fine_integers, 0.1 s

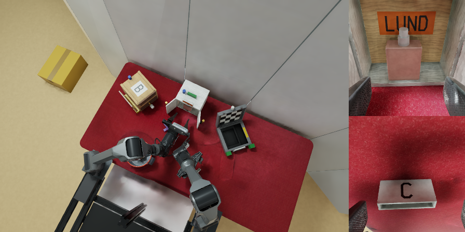R 190 -160 64, -8 -37 -93, 93 -35 6, 88. L 417 8 68, 98 -7 -21, -7 -100 0, 69. Camera 99 -110 1290, 24 13 -96, 42 -91 -1
19003,-16042,6364,23544,16051,-4030,8756,41745,834,6765,24056,-902,19534,6873

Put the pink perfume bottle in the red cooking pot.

18770,-16093,6224,23478,16113,-4276,8746,41745,835,6769,24056,-901,19534,7009
